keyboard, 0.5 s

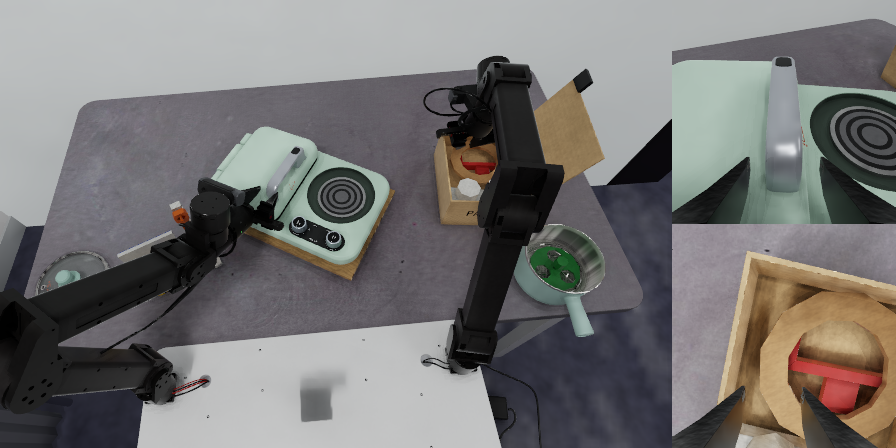R 292 723 624, -3 97 24, 99 -1 14, 34. L -156 693 470, 43 36 83, 90 -8 -43, 43. Camera 865, -1 87 50, 100 1 0

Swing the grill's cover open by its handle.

L> d8 f8 w17 x30
